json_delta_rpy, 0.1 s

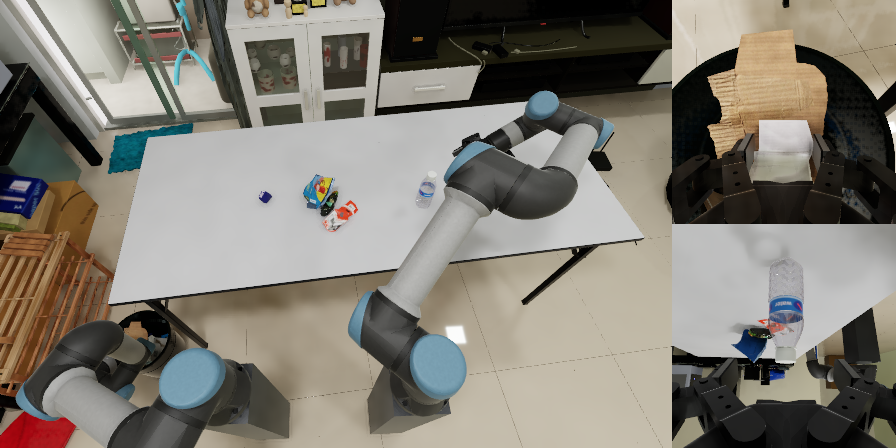R 652 -484 946, -20 84 -50, -97 -23 0, 85. L 277 801 307, 64 -11 -76, -17 -98 0, 50. Camera -147 -41 1812, 55 -2 -83, -4 -100 -1

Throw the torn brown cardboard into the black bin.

{"left": {"grip": 0.12}}
